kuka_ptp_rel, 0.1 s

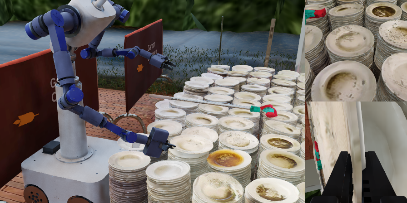R joints -19 69 27 -53 20 -14 108, 567 -163 576, 71 58 -39, -30 -25 -92, 4. L joints 72 92 -79 -124 24 29 -17, 383 433 858, 93 0 -36, 0 -100 -2, 82. Camera 995 -1688 1411, -32 88 -34, 94 34 0

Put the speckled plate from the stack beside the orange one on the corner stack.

R: PTP_REL {A1 -0.33, A2 -0.75, A3 0.37, A4 -1.55, A5 0.32, A6 0.54, A7 -0.32}
R: GRIP(0.0)
L: GRIP(81.6)
